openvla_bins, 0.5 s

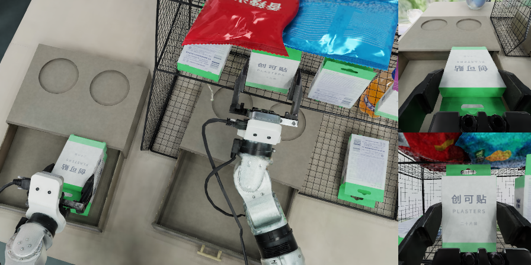R 111 -95 752, 19 -98 -11, 98 19 -5, 71. L -231 76 889, 23 -68 70, 97 24 -9, 72. Camera 934, 0 -35 -94

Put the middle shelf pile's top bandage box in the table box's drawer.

128 128 128 128 128 128 204 127 134 135 107 123 131 205
